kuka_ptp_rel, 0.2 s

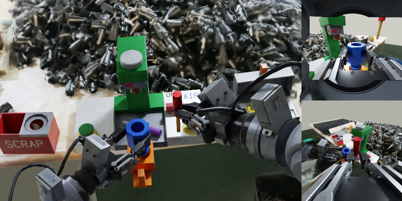R joints 38 24 -66 122 98 -22 15, 550 -57 218, 70 60 -39, 65 -76 0, 17. L joints 26 -39 21 -107 -55 0 1, 584 29 121, 69 -72 -1, -72 -69 0, 49. Camera -4 -1 850, 68 0 -73, -8 -99 -7

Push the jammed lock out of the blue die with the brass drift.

R: GRIP(0.0)
L: PTP_REL {A1 -0.12, A2 -0.05, A3 0.04, A4 0.07, A5 -0.03, A6 0.11, A7 0.04}
L: GRIP(5.2)
